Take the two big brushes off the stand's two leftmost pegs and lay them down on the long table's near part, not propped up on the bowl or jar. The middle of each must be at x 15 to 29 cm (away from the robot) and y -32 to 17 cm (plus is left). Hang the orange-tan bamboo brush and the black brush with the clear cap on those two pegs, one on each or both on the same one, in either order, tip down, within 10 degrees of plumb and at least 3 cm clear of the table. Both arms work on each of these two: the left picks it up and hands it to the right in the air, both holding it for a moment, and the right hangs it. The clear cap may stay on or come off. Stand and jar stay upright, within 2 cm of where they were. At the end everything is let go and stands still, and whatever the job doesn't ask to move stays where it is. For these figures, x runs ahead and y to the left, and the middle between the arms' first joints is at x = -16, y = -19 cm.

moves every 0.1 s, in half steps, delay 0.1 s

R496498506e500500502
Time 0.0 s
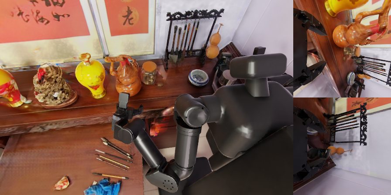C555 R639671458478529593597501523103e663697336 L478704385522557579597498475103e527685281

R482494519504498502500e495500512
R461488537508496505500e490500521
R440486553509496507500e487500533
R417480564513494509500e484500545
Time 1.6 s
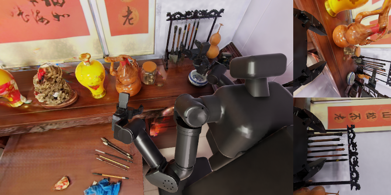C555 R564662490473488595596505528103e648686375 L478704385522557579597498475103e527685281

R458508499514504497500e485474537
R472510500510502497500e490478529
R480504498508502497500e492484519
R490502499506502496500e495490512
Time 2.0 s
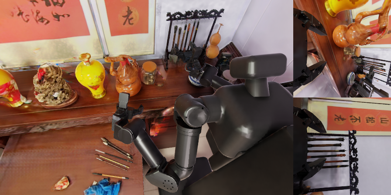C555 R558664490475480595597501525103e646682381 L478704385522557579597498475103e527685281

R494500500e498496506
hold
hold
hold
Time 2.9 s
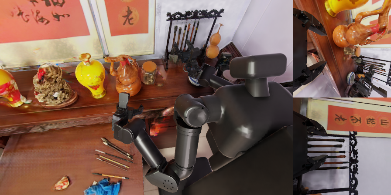C555 R557664492475480595597499525065e645680384 L478704385522557579597498475103e527685281

R497500518500500498460e504474530
R494498520504498496467
R494500524502500498481
R494502526500500498493
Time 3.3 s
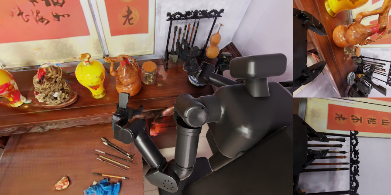C555 R557665497475479595597497525025e644676387 L478704385522557579597498475103e527685281

R495498516e494478520
R499498516e496478522
R493498515
R495498516
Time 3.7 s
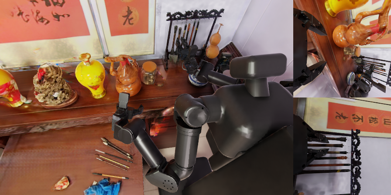C555 R556665500474479594597497525024e642674390 L478704385522557579597498475103e527685281

R495500514
R497500512
R500500506500500502476e499486512
R500500502500500502476e503488512
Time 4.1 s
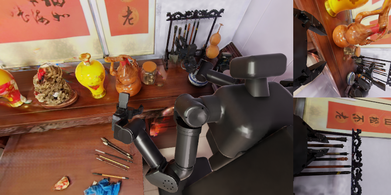C555 R555665502475479594597498526015e640672391 L478704385522557579597498475103e527685281

R498498500500500498485
R500498500500500500487
R500498500500500500486
R500500500500500500486
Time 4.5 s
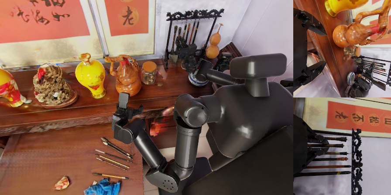C555 R555665502474479594597498526014e641671392 L478704385522557579597498475103e527685281

R500496500
R500492500
R500492500
R500496500
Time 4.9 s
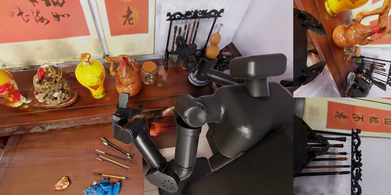C555 R555664502474479594597497526014e641671392 L478704385522557579597498475103e527685281

hold
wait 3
R500500498
R500500496
R500502494
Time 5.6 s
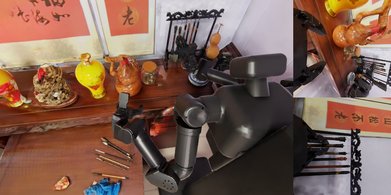C555 R555663502474479594597497526014e642670393 L478704385522557579597498475103e527685281

R498504494e507488511
R499506492e509488511
R499498490
R501500490
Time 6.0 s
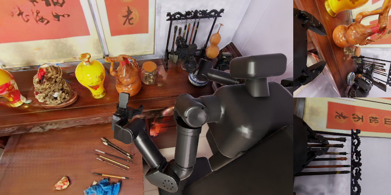C555 R555664500474479594597497526014e643669394 L478704385522557579597498475103e527685281

R501500492
R503502490
R507502491
R504504494e509494507
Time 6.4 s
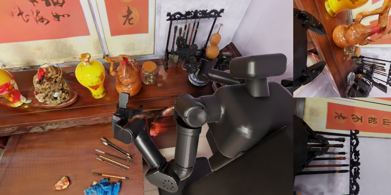C555 R556663499474479594597497526014e644669394 L478704385522557579597498475103e527685281

R502504498e504492506
hold
hold
hold
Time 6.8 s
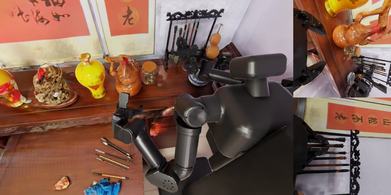C555 R556664498474479594597497526014e647668395 L478704385522557579597498475103e527685281

hold
R504480476
R508458454
R498446430496492494490
R495444415491488487490
R488458419489482483490
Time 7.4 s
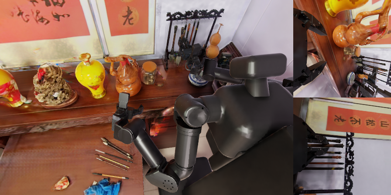C555 R556655484469486594595492530014e658665397 L478704385522557579597498475103e527685281

R480474428488476479490
R481488434484476475490
R481482434486476475490
R481478436486476475490
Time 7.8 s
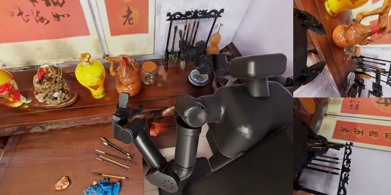C555 R553654472454503589587482546014e667658400 L478704385522557579597498475103e527685281

R481480438486476475490
R481478438488476477490
R483482440486478477490
R487492441486478475490
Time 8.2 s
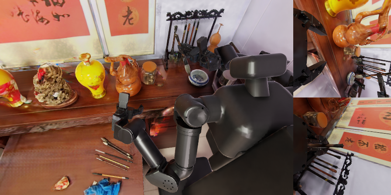C555 R549654459442525578574474563014e670648404 L478704385522557579597498475103e527685281

R488496443488478475490
R492512445488478473490
R492520447488478473490
R498534450488480471490
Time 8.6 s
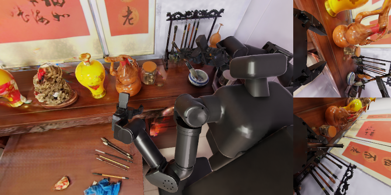C555 R547658446437545564556469577014e668639407 L478704385522557579597498475103e527685281

R500542452488482471490
R500528472493488483490
R502532476495490484490
R509552467492488477490
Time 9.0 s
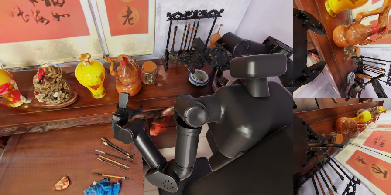C555 R548665439440558555543466584014e665634408 L478704385522557579597498475103e527685281

R505546468492488479490
R504544470492488479490
R507554464490486477490
R507548468491488481490
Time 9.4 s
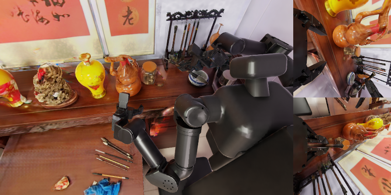C555 R549676431445571544529467590014e661632409 L478704385522557579597498475103e527685281

R506548470494488479490
R507556462492486475490
R507548466492488479490
R507548468492488479490
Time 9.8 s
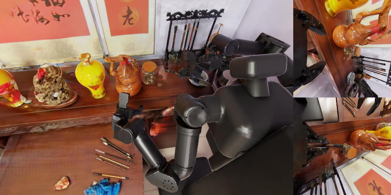C555 R550686425452581535517469594014e656629410 L478704385522557579597498475103e527685281

R509556465490486475490e464470503
R507548468492488479490e470464504
R508548479495488482490
R508560475494488479490
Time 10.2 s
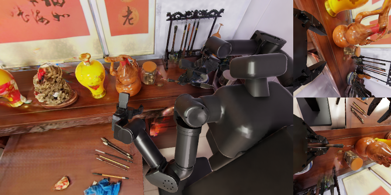C555 R551696419462589526504473596014e649626411 L478704385522557579597498475103e527685281

R508564469492488477490
R506566474491490483490e464490497
R506572480493492485490e472494498
R511574489497492486490
